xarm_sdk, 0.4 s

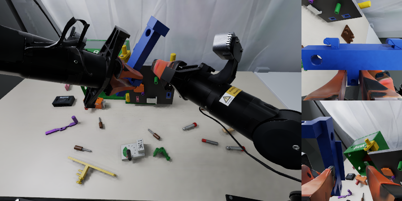R 250 -45 322, 77 64 -2, 52 -63 -58, 50. L 232 27 306, 47 -70 -54, 18 -53 83, 16. Camera -14 -12 481, 72 0 -70, 0 -100 0
right.set_servo_cartesian([249.6, -44.7, 321.7, -91.7, -54.6, -48.6])
right.set_gripper_position(426)
left.set_servo_cartesian([232.4, 26.5, 305.7, 123.3, -7.0, 29.4])
left.set_gripper_position(136)

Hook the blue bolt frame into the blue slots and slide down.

right.set_servo_cartesian([249.8, -44.7, 317.0, -92.4, -55.4, -48.0])
right.set_gripper_position(421)
left.set_servo_cartesian([255.0, 17.7, 285.1, 124.7, -10.7, 30.8])
left.set_gripper_position(0)
